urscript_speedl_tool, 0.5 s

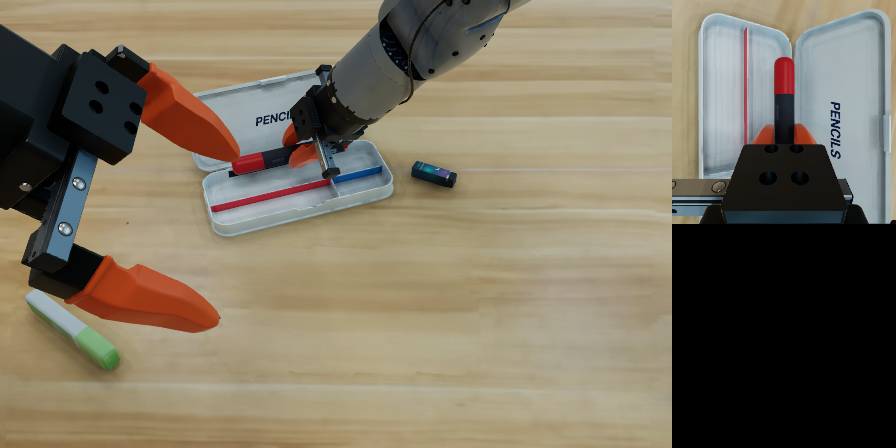R -57 445 545, -54 78 30, -27 -50 82, 18. L -66 218 214, 65 75 11, 2 -17 99, 91. Camera 488, -2 72 70, 100 2 0

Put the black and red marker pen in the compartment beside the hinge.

speedl(in_tool([-0.010, -0.013, 0.021, 0.00, 0.00, 0.00]), a=5) # right
rq_move(255) # right
speedl(in_tool([0.000, 0.000, 0.000, 0.00, 0.00, 0.00]), a=5) # left
rq_move(0) # left
